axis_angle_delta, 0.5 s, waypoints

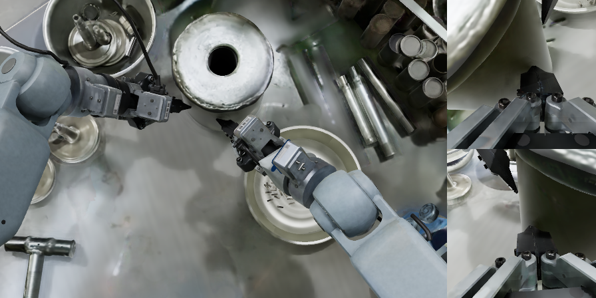R 460 -72 132, 62 52 -58, 66 -76 2, 0. L 496 -19 135, -4 -69 -73, -90 35 -28, 0. Camera 256 -44 1160, 15 -3 -99, -17 -99 0

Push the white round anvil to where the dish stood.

right position: 0.1 -0.2 0.0; rotation: 0.90 -0.37 -0.20 0.1
left position: 0.2 0.0 0.2; rotation: -0.71 -0.58 -0.40 0.3; gripper: 0.0
